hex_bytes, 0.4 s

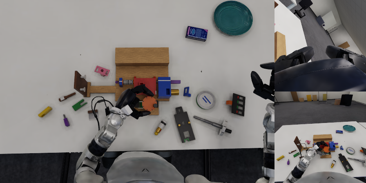R 302 470 162, -80 4 60, 30 -84 46, 21, tips -19 65 119, -19 102 118, -53 46 56. L 46 737 121, 94 30 -14, 18 -11 98, 54, tips 12 52 125, 16 122 124, 51 52 62. Camera 832, 0 98 22, 100 0 0

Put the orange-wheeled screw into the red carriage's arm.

800800800800800800B4A8008008008008008008008008007DC8037F67FA7F6828436800800800800800800800800800
